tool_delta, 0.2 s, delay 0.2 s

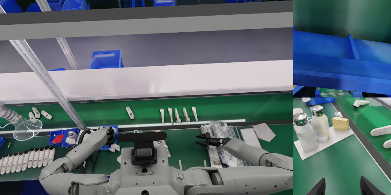R 355 1237 460, -88 37 29, 31 -1 95, 42. L -339 1369 501, -13 99 0, 14 2 -99, 54. Camera 1400, -2 82 57, 100 2 0

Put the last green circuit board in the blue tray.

R500500500500500500501 L498501479500500500501
